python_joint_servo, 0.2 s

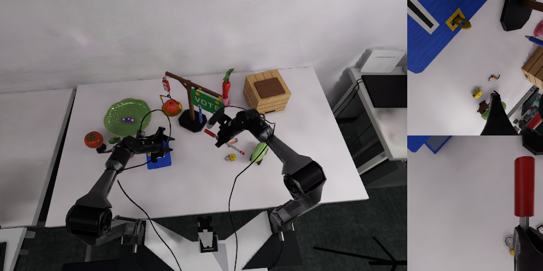R joints 26 92 -77 17 61 -30, 307 -78 189, 18 37 -91, 78 -61 -10, 3. L joints -10 76 -52 -43 44 -44, 302 129 181, 38 -56 -73, 70 -34 63, 39. Camera -148 1 1034, 49 -1 -87, -7 -100 -3
right.servo_j([0.450, 1.599, -1.344, 0.305, 1.061, -0.517])
right.gripper.move(0.003)
left.servo_j([-0.173, 1.333, -0.908, -0.746, 0.764, -0.767])
left.gripper.move(0.039)

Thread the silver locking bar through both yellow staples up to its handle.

right.servo_j([0.516, 1.684, -1.410, 0.353, 1.044, -0.582])
right.gripper.move(0.000)
left.servo_j([-0.175, 1.334, -0.907, -0.750, 0.771, -0.770])
left.gripper.move(0.040)
